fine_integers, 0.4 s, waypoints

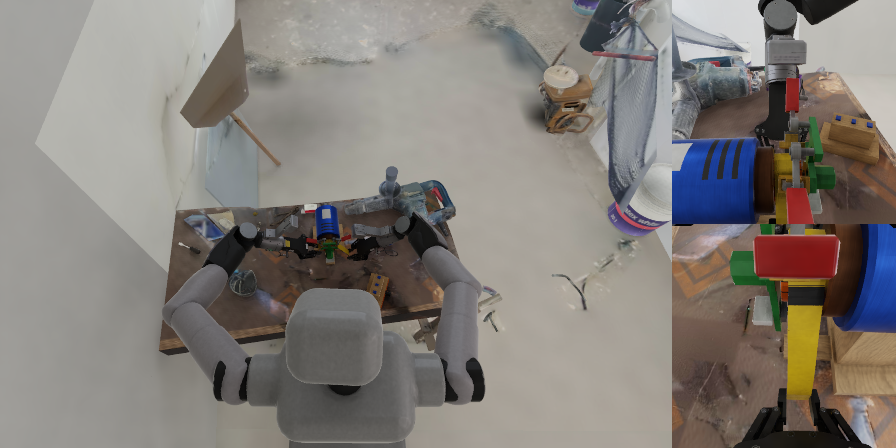R 504 -21 47, -6 74 -67, 100 9 1, 21. L 489 99 115, 8 -86 -51, -100 -9 0, 21. Camera -120 -3 1292, 52 3 -85, 1 -100 -3
50413,-2128,4666,-16366,-17925,-7415,2106,48923,9939,11501,16728,-15305,9597,2081

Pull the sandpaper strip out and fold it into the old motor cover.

50163,-2114,4510,-16376,-17950,-7327,1026,48959,9756,11742,16661,-15285,9687,980
